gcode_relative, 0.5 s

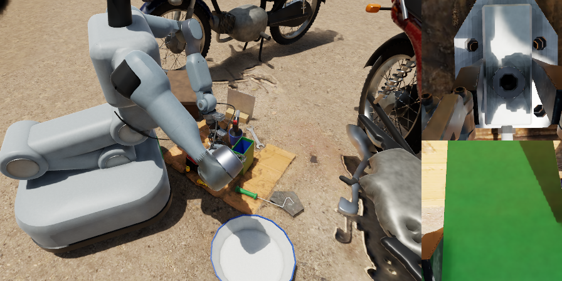R 428 -96 120, 67 42 -61, -58 81 -9, 74. L 369 49 46, 14 -26 -95, -87 -49 1, 36. Camera -20 -871 1109, 24 66 -71, 94 -35 0

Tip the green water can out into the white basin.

T1 G91 G1 X-5.5 Y-7.4 Z44.9 A2.4 B0.6 C-1.4 S32.3
T2 G91 G1 X0.0 Y0.0 Z0.0 A0.0 B0.0 C0.0 S0.0
